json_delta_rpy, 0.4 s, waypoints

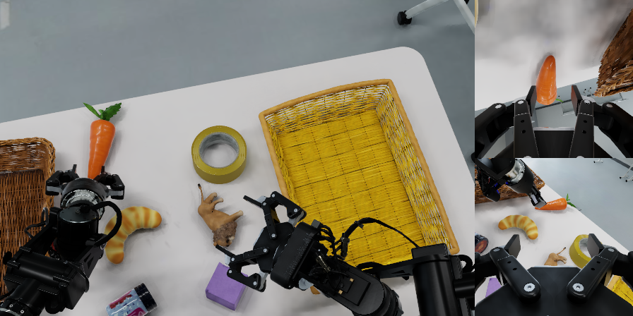R 379 -54 206, 69 60 -39, 71 -65 27, 86. L 587 192 58, 74 2 -67, 17 96 22, 50. Camera 66 -1 1107, 42 -8 -90, -19 -98 0

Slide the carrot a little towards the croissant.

{"right": {"position": {"x": 0.0, "y": 0.0, "z": 0.3}, "grip": 1.00}, "left": {"position": {"x": 10.9, "y": -2.8, "z": -33.4}, "rotation": {"roll": 0.0, "pitch": 0.0, "yaw": -0.3}}}
